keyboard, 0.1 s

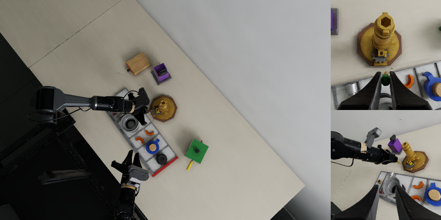R -126 1109 40, 10 44 89, 76 55 -35, 24. L -88 1242 252, 49 87 8, 42 -15 -89, 13. Camera 1387, 0 98 20, 100 0 0

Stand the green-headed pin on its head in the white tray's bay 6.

R> a3 r1 w3 i2 e1 j3 L> a7 r7 s4 k1 l4 x5
